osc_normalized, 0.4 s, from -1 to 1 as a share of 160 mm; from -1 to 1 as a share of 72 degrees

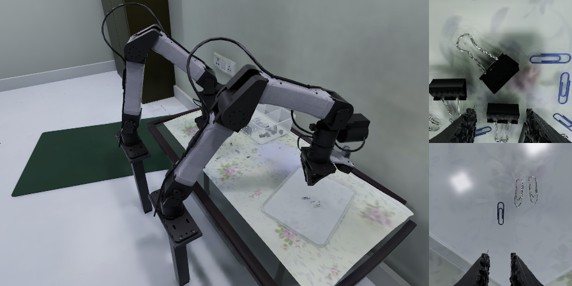R 380 -357 86, -1 1 -100, -47 -88 0, 17. L 283 66 29, 2 -1 -100, -99 -15 -2, 37. Camera -153 -679 631, 42 69 -59, 85 -52 0

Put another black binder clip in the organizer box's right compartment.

[0.000, 0.000, 0.000, 0.000, 0.000, 0.000, 0.62, 0.004, 0.001, 0.006, 0.000, 0.000, 0.000, 0.22]
